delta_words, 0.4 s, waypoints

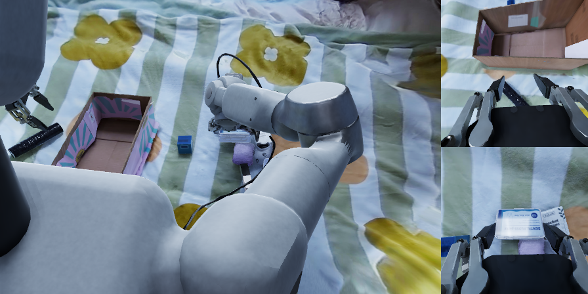R 47 965 888, 10 90 43, 99 -7 -9, 87. L -435 863 844, 47 88 8, 1 9 -100, 61. Camera 1006, 1 75 66, 100 -1 0

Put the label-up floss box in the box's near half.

R left 1 up 53 away 8 tipaway 0 close 14 L right 0 tipaway 0 open 1
